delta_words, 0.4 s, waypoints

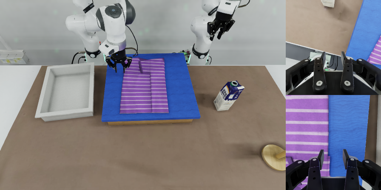R -122 720 687, -1 100 -1, -100 -1 1, 42. L 382 561 774, 0 100 -2, -96 0 -28, 42. Camera 882, 1 81 58, 100 -1 0

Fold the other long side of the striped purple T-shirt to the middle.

R right 13 down 2 near 3 tipaway 1 open 1 L right 5 down 1 away 4 tipaway 1 cw 2 tipleft 1 close 1
